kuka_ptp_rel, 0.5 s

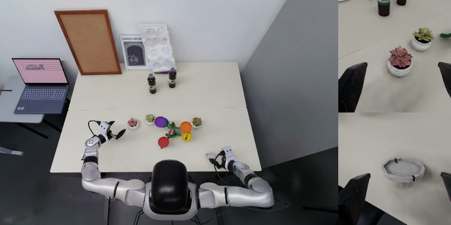R joints -31 -114 80 -22 93 -9 25, 201 -245 62, 49 48 -73, 40 -87 -30, 81. L joints -45 91 -69 26 -93 -13 -50, 340 300 132, 75 -56 -35, -57 -82 8, 81. Camera -9 14 1030, 44 1 -90, 3 -100 1

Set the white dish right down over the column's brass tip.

R: PTP_REL {A1 -0.28, A2 -0.02, A3 -0.02, A4 0.03, A5 0.09, A6 0.30, A7 0.04}
R: GRIP(82.3)
L: GRIP(82.4)
